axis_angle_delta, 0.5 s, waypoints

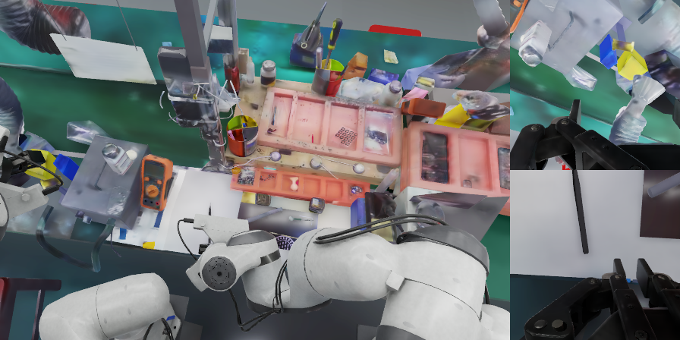R 222 166 74, 36 11 -93, 4 -99 -11, 19. L 244 600 424, 38 26 -89, -57 82 0, 87. Camera -12 38 1136, 42 6 -90, 15 -99 0

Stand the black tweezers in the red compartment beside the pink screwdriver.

right position: -1.2 3.8 -2.0; rotation: 0.14 -0.64 0.75 7.4; gripper: 1.9
left position: 0.0 0.0 0.0; gripper: 8.7
